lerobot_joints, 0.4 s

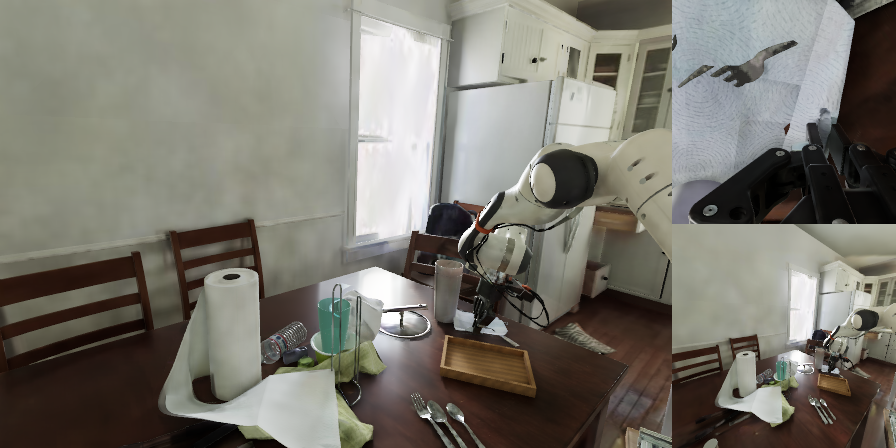R joints -40 49 -11 -93 34 140 -105, 463 -500 24, 18 11 -98, -53 85 0, 11. Camera 189 575 584, 60 -77 -22, -79 -62 1
{"j1.pos": -40.1, "j2.pos": 48.7, "j3.pos": -10.8, "j4.pos": -93.4, "j5.pos": 33.7, "j6.pos": 139.6, "j7.pos": -104.8, "grip.pos": 13}

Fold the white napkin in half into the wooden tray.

{"j1.pos": -40.2, "j2.pos": 49.0, "j3.pos": -10.8, "j4.pos": -93.5, "j5.pos": 33.6, "j6.pos": 139.4, "j7.pos": -104.8, "grip.pos": 1}
